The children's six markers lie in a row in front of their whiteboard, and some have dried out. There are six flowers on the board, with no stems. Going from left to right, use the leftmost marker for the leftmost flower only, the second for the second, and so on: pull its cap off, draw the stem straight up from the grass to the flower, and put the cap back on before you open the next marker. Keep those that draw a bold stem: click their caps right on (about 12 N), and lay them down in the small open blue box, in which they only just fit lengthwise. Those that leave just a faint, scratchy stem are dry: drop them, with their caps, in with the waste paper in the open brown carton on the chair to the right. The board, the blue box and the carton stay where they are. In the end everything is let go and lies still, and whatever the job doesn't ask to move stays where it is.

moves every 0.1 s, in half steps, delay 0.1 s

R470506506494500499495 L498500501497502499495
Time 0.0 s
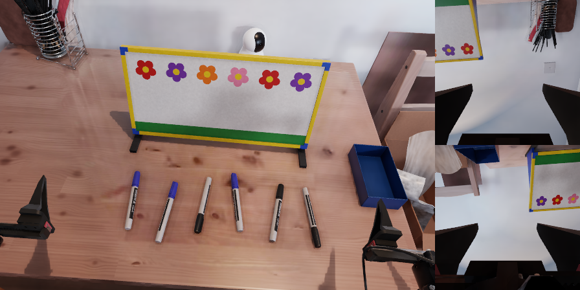C549 R576602311507507600401491508088 L425597318505500600400495505088

R442512510488498501495 L497498499496504501495
R438512512486504500500 L500496500496508501500
R472498509496508501500 L503498501497508499500
R469494508498508504495 L503500501497508499494
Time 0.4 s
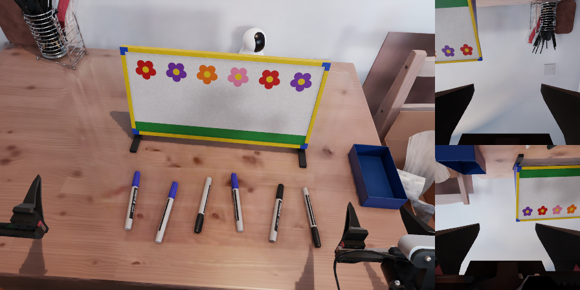C549 R565605312503516599400495504084 L424597318506502600400495506084

R448502513492504503495 L501496502497508499494
R433506515489502502500 L501494502496508501500
R463496510496506505500 L503492501498506501500
R461498509494506506495 L503494501498506501495
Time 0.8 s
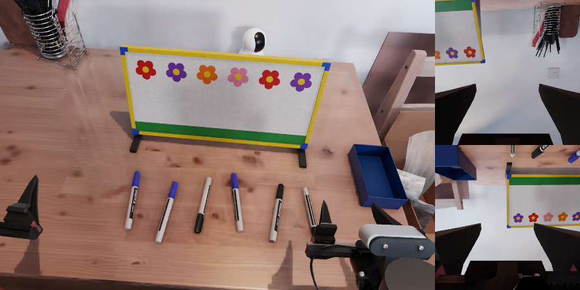C549 R555607314503522597400497504079 L423597318509505599401496510079

R446506512491504504495 L500496500496506501495
R432510514488502503500 L500494500496508501500
R461504509493504504500 L502496499498506501500
R461508509492504503495 L503498501498506501494
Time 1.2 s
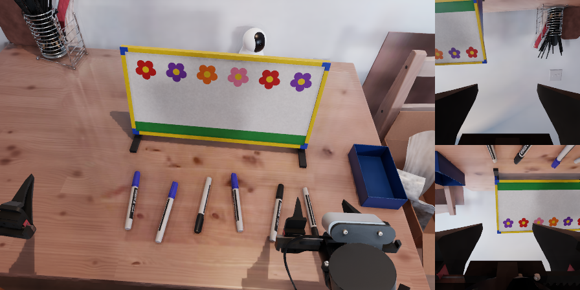C549 R544608316502528596400496504075 L423596318512507599401496512074

R446512512488502501495 L500498500496508501494
R431516515486500500500 L500494500496508501500
R459512508491502501500 L503494501498508501500
R459512508491504501495 L503498501498506501494
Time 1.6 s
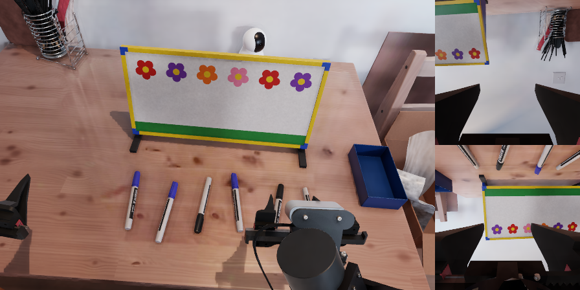C549 R533610318501535594400496503070 L422596318515510598401496516069

R446514512490504499495 L500496500497506502494
R432516514486502500500 L498494501497508502500
R461512507490502499500 L501496502497506499500
R459514508490502499495 L503496501497508499495
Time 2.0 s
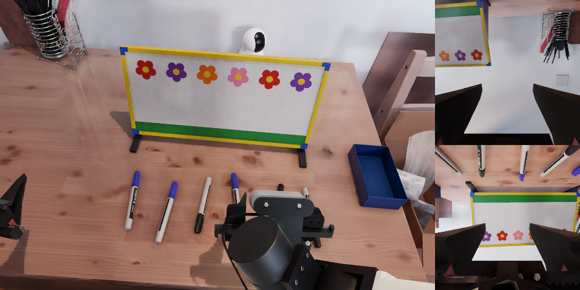C549 R522612320501542591400496503066 L422596318518512598402497519064

R445518510487500499495 L500494500498508501495
R430520510484500498500 L500494500497508502500
R458516506489500498500 L503496501498506501500
R458518506489500498495 L503498501496506501494
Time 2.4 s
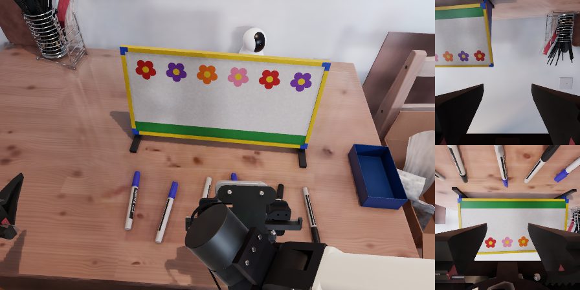C549 R511614322500548588400497502061 L421595319522514597403497522060

R445518510487500499495 L500498500496506501494
R428522512484500498500 L498496501496508501500
R458518506489502498500 L500498500498506501500
R460518505489502498495 L502498499498506501495
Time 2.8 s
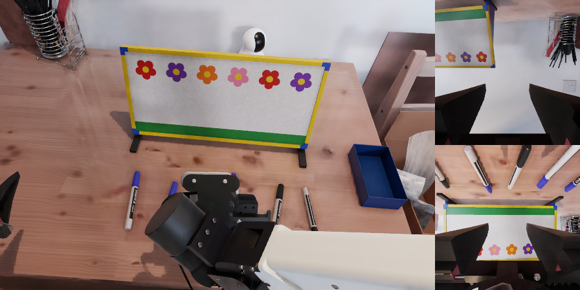C549 R500617324500555584400498501057 L421595319524516596403498525054

R446518509486500497495 L500498500496508501495
R430522510484498498500 L500498500493508500500
R460520505488500496500 L502498499496506501500
R460518505488500496495 L502498499497506499494
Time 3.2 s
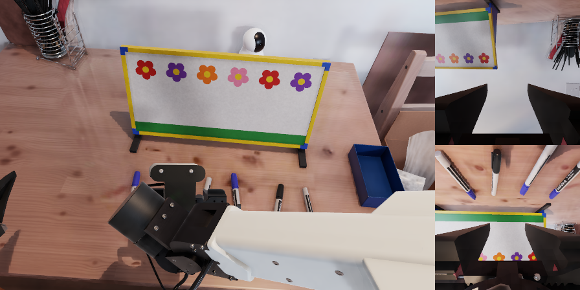C549 R489619325499561579400498500052 L420594319527519594404498528050

R446520509488500496495 L500498500497508499494
R432524509485500496500 L498498501496508501500
R460522505488502496500 L500498500497506502500
R463522506488502496495 L502498499496506501494
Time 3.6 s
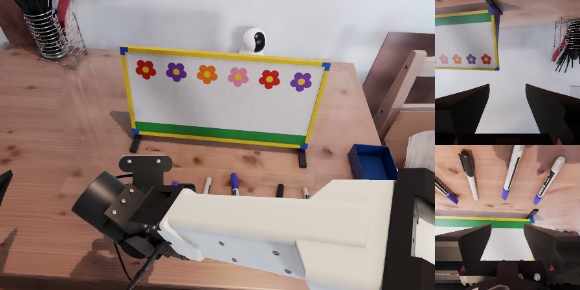C549 R478621327498567575400499499048 L420594319530521593405499531045

R451522509488500496495 L502498499497508499494
R446524509486500497500 L500498500497508499500
R462524504488500496500 L502498499497506499500
R473526503491502494500 L503498501497506499495
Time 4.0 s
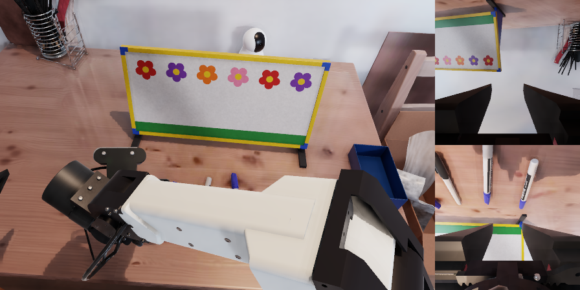C549 R467623329497572570400498498043 L419594319533523592406500534040

R479530504493502493500 L502500499497506499495
R483530504494500494500 L500500500497506499500
R489526505495500496500
R491522504
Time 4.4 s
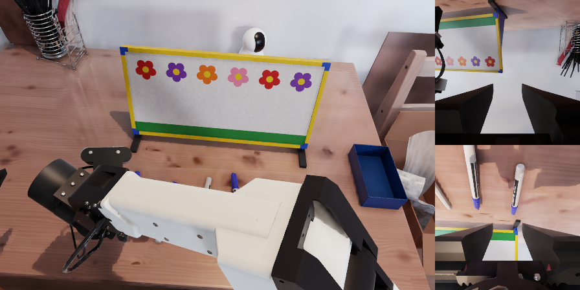C549 R462627330498574567400499497043 L419594319535525590407500536035

R493522504495502496500 L502498499498504501500
R493522504495502496500
R493522504
R496522505 L500498500499502498500
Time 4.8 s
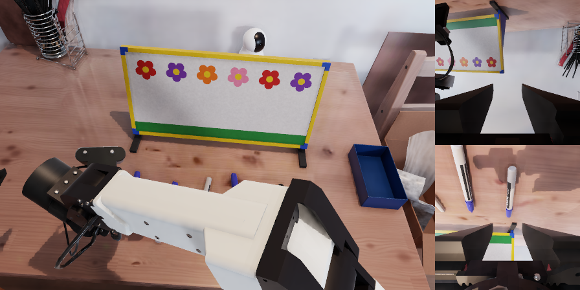C549 R459628330497576565400499497043 L419594319536525590407500538035

R501518504
R504514502
R504512502
R504512502
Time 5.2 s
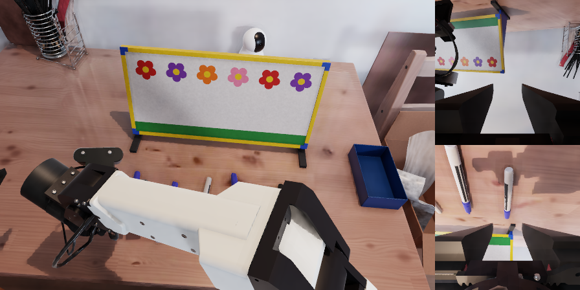C549 R458629331498576565400499497043 L419593319537526589408501538035

R506514501
R506510501
R504504502
R504504502
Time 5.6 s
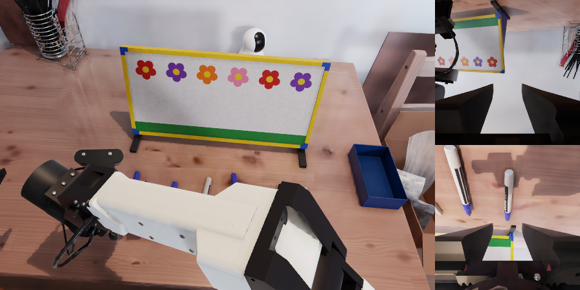C549 R459631331498576565400500498043 L419593319537526589408501538035

R504502502
hold
hold
hold
hold
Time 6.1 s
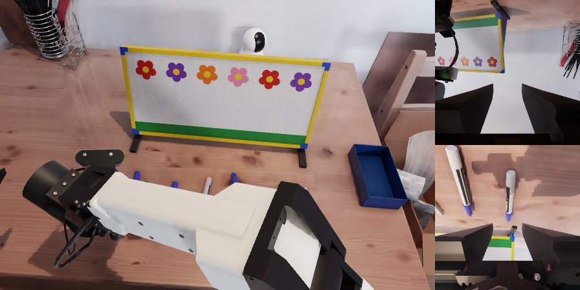C549 R459631331499576565400501498043 L419593319537526589408501538035

R499520503500500500495
R499542506500500500495
R499552506
R499546506
R496534505
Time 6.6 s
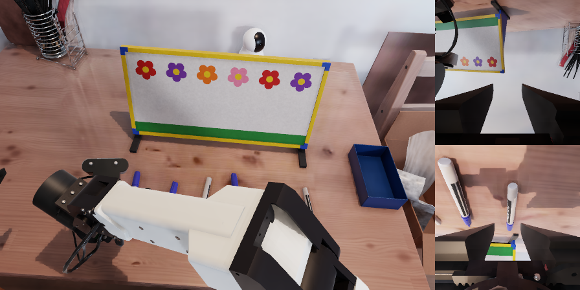C549 R460638332500576565400501499039 L419593319537526589408501538035

R497518502
R498516501
R498518501
R498520501
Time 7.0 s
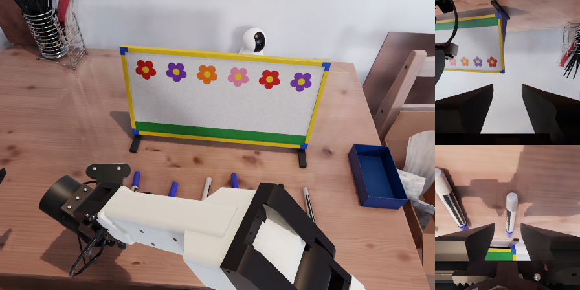C549 R459642332500576565400500499039 L419593319537526589408501538035

R498520501
R498518501
R499514498
R499514498497498499493
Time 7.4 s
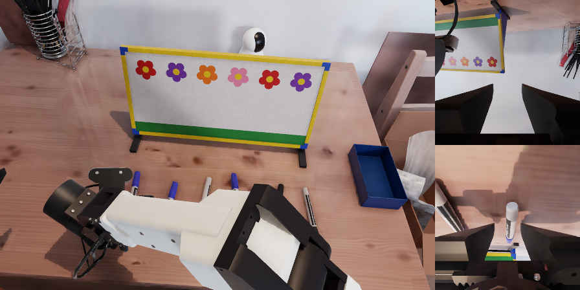C549 R459645333500576565400500499039 L419593319537526589408501538035

R499514498497498499493
R501514497
R502514496
R502512496
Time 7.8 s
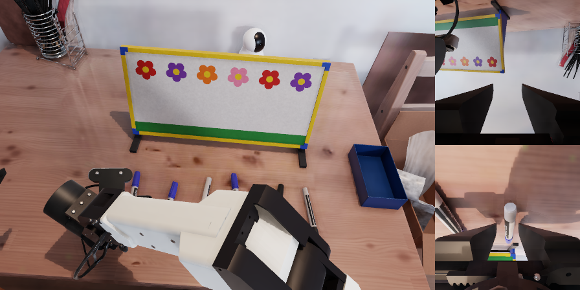C549 R459645333499575566400499499032 L419593319537526589408501538035

R502512496
R502514496
R502512496
R502512496
R501510494
R501510494
R502508496
R502508496
R502508496
R502508496
R502508496
R502508496
R501508497
R501506497
R502506496
R502502496
R502496496
R502496496499500498468
R502498496499500498468
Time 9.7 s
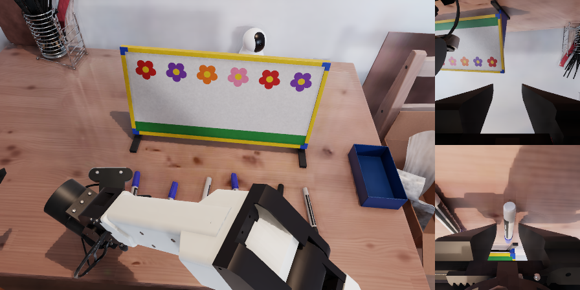C549 R459645333498576565400499499025 L419593319537526589408501538035

R502498496499500498482
R502498496501500497489
R503498498501500497489
R503498498501500497489
R505470497499494498490 L527502501495514503500
R507444496500490500490 L554502502491528508500
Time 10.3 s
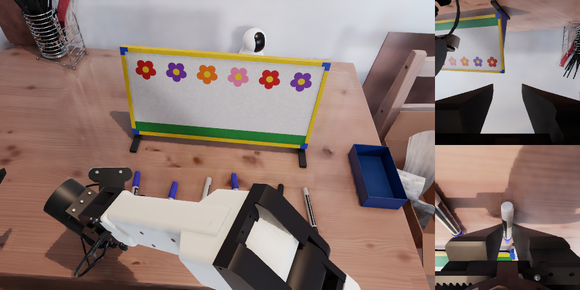C549 R459645333499576565400500498012 L420593319539526588408501540035

R515432497504480507490 L567504503488534511500
R519424504512474514490 L566506502489534512500
R524422508516468521490 L566508502489534512500
R530424509516464523490 L566508502489532512500
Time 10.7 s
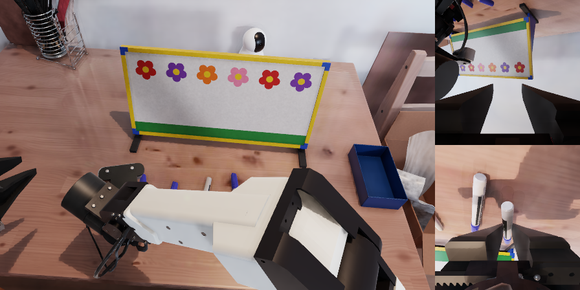C549 R467640329491580560401501483012 L433593320556534575420499560035

R532428508517460525490 L564506503487532513500
R533426507517460525490 L564504503487532513500
R532424505518460524490 L564506503489534512500
R534424504518460524490 L563508501488534511500
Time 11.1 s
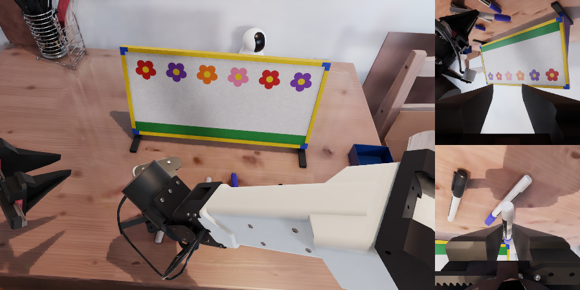C549 R478633326469577555409492459012 L446593320569543558436499577035

R535424503518458524490 L563508501489534512500
R538424503517458522490 L565506500489534512500
R538424503519460521490 L565506500489534512500
R540428502519460521490 L565506500489534512500
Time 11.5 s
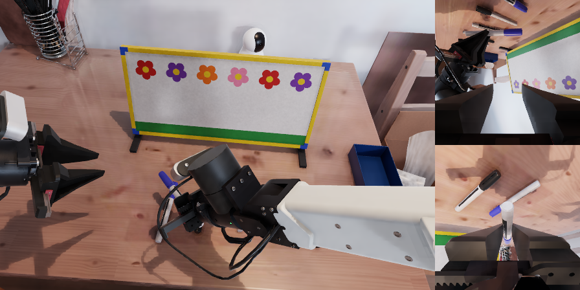C549 R488626323448572545424484437012 L459593321578552536456502590035

R542428501519458521490 L565506500489534512500
R542428498519458521490 L564506498489534512500
R544430495518458519490 L564506498489534512500
R548434492518458519490 L563506497489534512500
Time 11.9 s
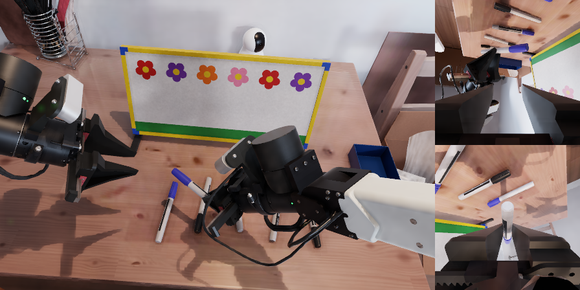C549 R499618321430565531444478420012 L472593322580559514478507597035

R546440493517460518490 L558508497489532512500
R537446494517464515490 L547508495489528509500
R529448497518470512490 L537508494491524508500
R514456503518482509490 L520506494494514506500
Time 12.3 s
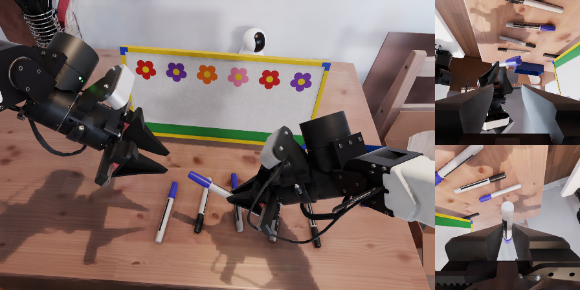C549 R508612318420558514466475410012 L483594323577563494497512599035

R512462507517486508490 L518506495496512505500
R513462508517486508490 L519504497496512505500
R513462508517488508490 L519506497494512506500
R510466508514488507490 L514508496494508506500
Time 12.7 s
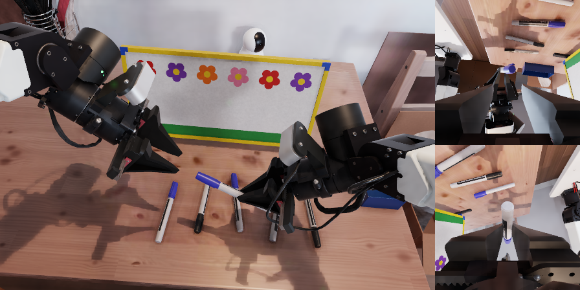C549 R512609317417555508475475406012 L487594323575565487505514599035

R508466509514490507490 L514508496495508503500
R510468508515490504490 L512506497495508503500
R510468508515490504490 L514504496495508503500
R508470509515492504490 L513504494495508503500
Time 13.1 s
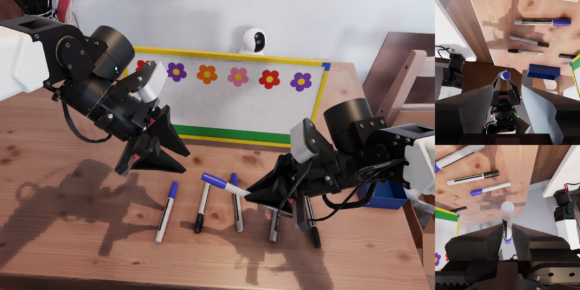C549 R514607316415553503482475405012 L490594323573566482510516598035

R504474509513494506490 L507506496497506502500
R498476511515498504490 L502506496
R496478512514500503490 L501504497
R496478512514500503490 L501504497
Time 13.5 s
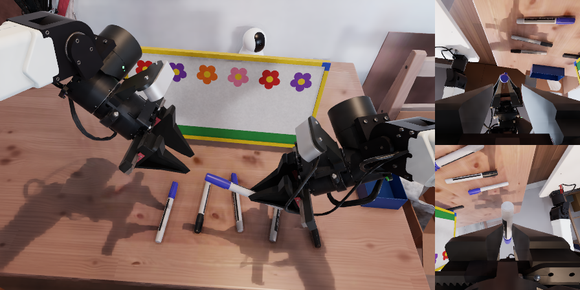C549 R515606315415552500485476404012 L491594323572566480512517598035

R496480512514500503490 L501506497
R496480512514500503490 L501506497
R497484509511500502490 L501504497
R497490507506500501490
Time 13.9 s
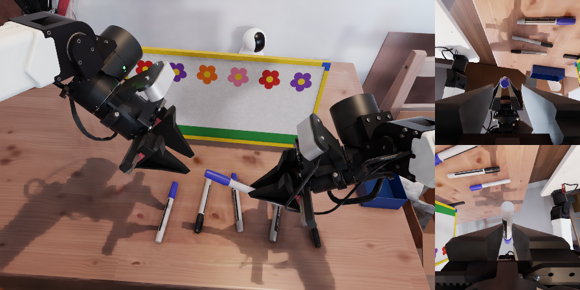C549 R515605316414551502485479403012 L491594323572566479513517598035

R499494506
hold
hold
hold
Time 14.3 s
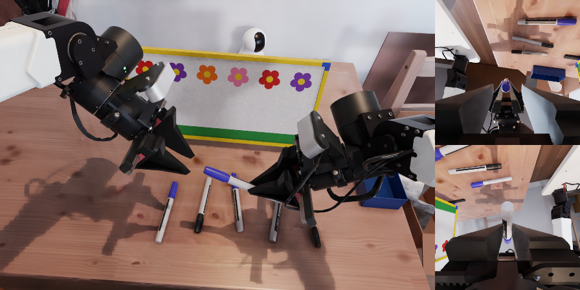C549 R515604317414551503485481403012 L491594322572566479513518598035

R500500500 L517506496
R502500499502500499490 L532512493
L540516495
L539516498
L536514500
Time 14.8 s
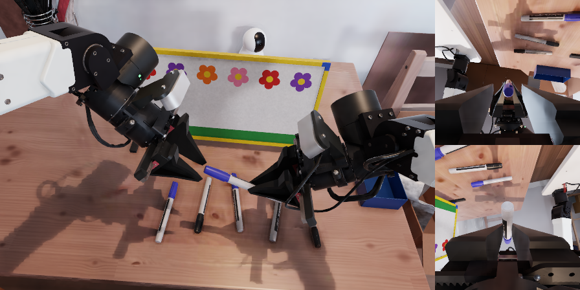C549 R515603317414551503485482403012 L497597320571566477514518597035

L532512501
L521508503501496502491
L512506504501498502491
L505502504501498502495
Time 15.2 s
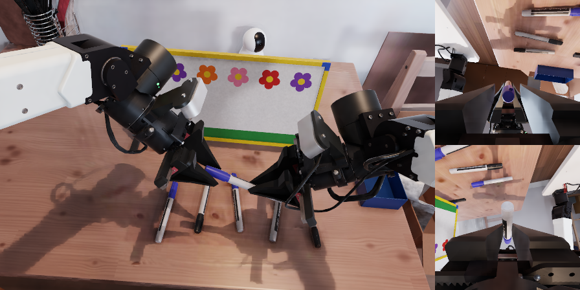C549 R515603317414551504485482403012 L502599319571566478514518597030

L503500505
L502498506502498499473
L501498504502498499473
L501500504502498499486
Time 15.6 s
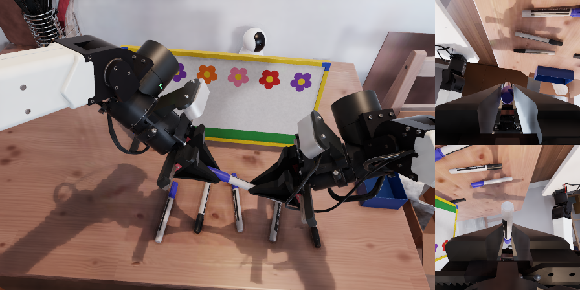C549 R515603317414551504485482403012 L503599319571567478513518597015

L501498504502498499486
L501498504502498499486
R506508501498502497490 L494498509504498502490
R514518503496504491490 L486500512505496504490
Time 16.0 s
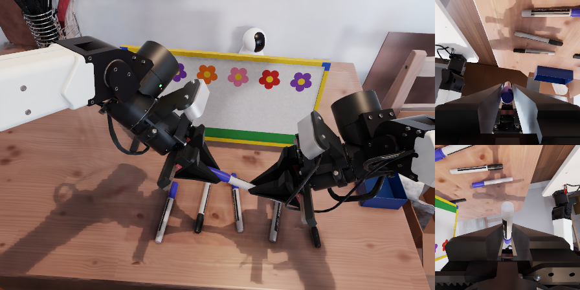C549 R515604317414551504485482403012 L503599319571567478513519597015

R519524504496508486490 L482500517503494505490
R523530506494510484490 L481502518504494507490
R527536508494512480490 L479504519504492507490
R532542508493512478490 L477504520506492508490
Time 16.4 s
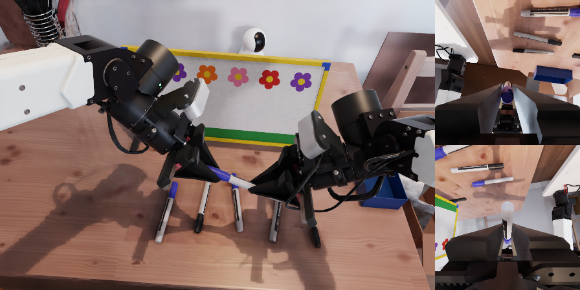C549 R515603317414551504485483402012 L503599320571567478513518598015

R534546508491514475490 L474504522506490508490
R537550509489516473490 L471504524505490511490
R543550507491516475490 L465502523504492509490
R551550504491514475490 L459498522504492509490
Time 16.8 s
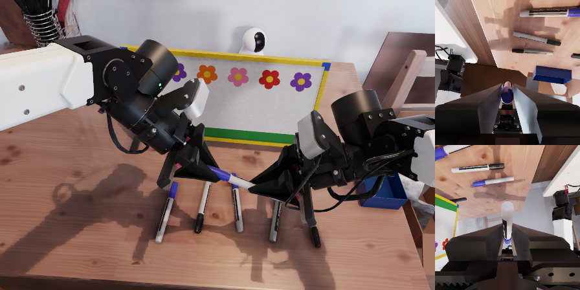C549 R515604318414551504485484402012 L502599320571567479513517598015

R555544497491510482490 L454492518502494506490
R531508485499496503490 L475478495498504494490
R509480484507490517490 L484482484494508492490
R497472485506488520490 L493482483496510491490
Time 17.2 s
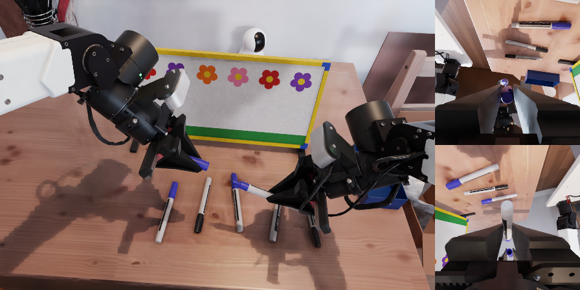C549 R524610317418557506480481404012 L495598324570570483508516598015

R472490509497506514490 L488486486499502491490
R451510530488524508490 L478490493500494493490
R462510533491524504490 L483494497501494494490
R463512539489530502490 L484494498501492494490
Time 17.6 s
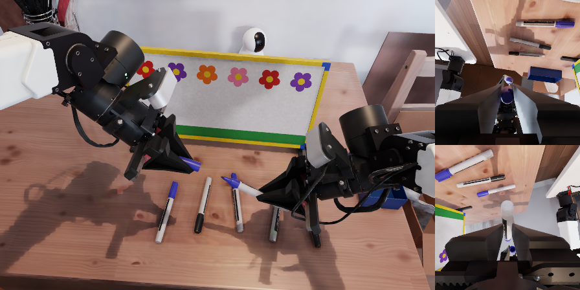C549 R518609318415551508477478405012 L492596322572567483509516598015

R452518544487536502490 L479494497501488494490
R462514537491528501490 L484492498501492494490
R464512543491530504490 L483494499502492496490
R454516547488536503490 L477496498503490493490
